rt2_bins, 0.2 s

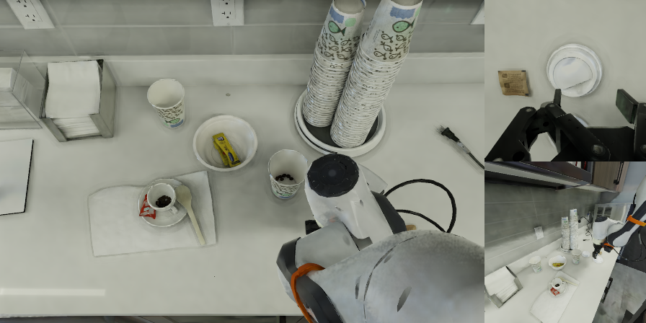R 463 -13 73, 5 -26 -96, -12 96 -27, 69. Camera 204 157 893, 44 7 -89, 14 -99 -1

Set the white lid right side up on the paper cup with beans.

0 129 121 128 141 130 129 25
